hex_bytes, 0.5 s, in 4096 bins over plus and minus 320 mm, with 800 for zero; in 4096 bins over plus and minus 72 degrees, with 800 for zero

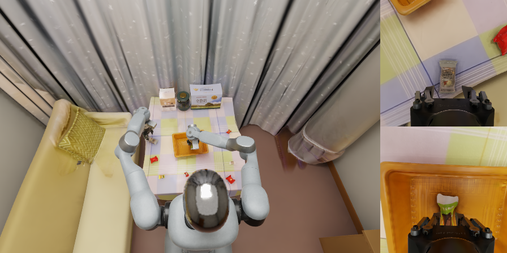R 3 1394 700, -4 98 21, -99 0 -16, 30. L -329 1351 748, 0 100 0, -40 0 -91, 60. Camera 1415, -1 85 53, 100 1 0

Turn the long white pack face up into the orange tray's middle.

7F07FF7A0802807802A1F8077FF83B8017FD80069A
